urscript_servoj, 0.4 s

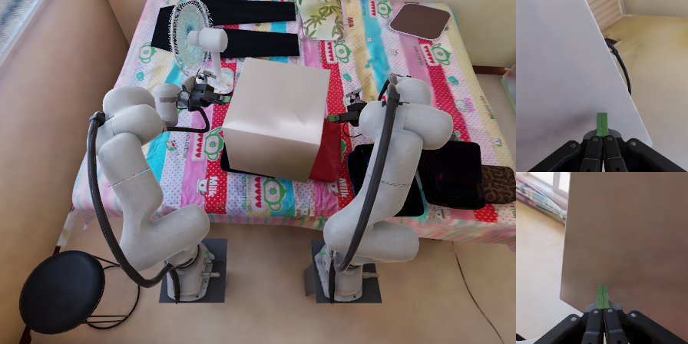R joints -9 40 -20 -104 70 44 -87, 472 -250 280, -27 92 27, 40 36 -84, 0. L joints 31 56 -27 -85 -63 62 71, 552 146 292, -40 -83 39, -31 52 79, 0. Camera -195 35 1133, 45 -1 -89, 0 -100 1
servoj([-0.1486, 0.7036, -0.3488, -1.8167, 1.2293, 0.7744, -1.5108]) # right
rq_move(255) # right
servoj([0.5453, 0.9835, -0.4751, -1.4875, -1.1038, 1.0798, 1.2432]) # left
rq_move(255) # left

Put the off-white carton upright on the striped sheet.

servoj([-0.1645, 0.7227, -0.3315, -1.8042, 1.2568, 0.7458, -1.5191]) # right
rq_move(254) # right
servoj([0.5382, 1.0327, -0.4819, -1.4506, -1.1129, 1.0748, 1.2279]) # left
